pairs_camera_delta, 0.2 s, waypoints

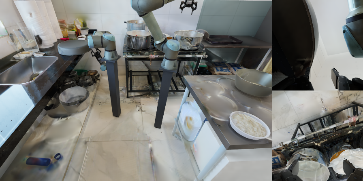R 490 -751 1258, 12 44 89, -95 -21 23, 87. L -568 -563 1716, -43 -80 -43, 85 -52 12, 45. Camera 1421, 2 -80 -60

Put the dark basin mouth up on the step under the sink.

L: position x=-9 y=+32 z=-43 rotation rx=-8.2 ry=-10.3 rz=-0.8 grip=-1
